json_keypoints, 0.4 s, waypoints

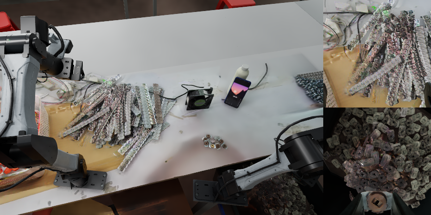R 109 -622 -30, 11 -10 -99, -67 -75 0, 30. L 280 321 323, 49 0 -87, 0 -100 0, 98. Camera -192 -39 842, 57 3 -82, 8 -100 3
{"right": {"points": [95.2, -609.7, 88.7, 125.5, -603.1, -29.9, 92.5, -640.2, -30.0]}, "left": {"points": [221.1, 320.8, 427.4, 280.3, 261.7, 323.0, 280.5, 379.9, 323.1]}}

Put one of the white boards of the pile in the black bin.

{"right": {"points": [96.9, -654.4, 24.9, 129.7, -659.2, -92.2, 98.5, -686.6, -92.5]}, "left": {"points": [221.1, 320.8, 427.4, 280.3, 261.6, 323.1, 280.5, 379.8, 323.1]}}
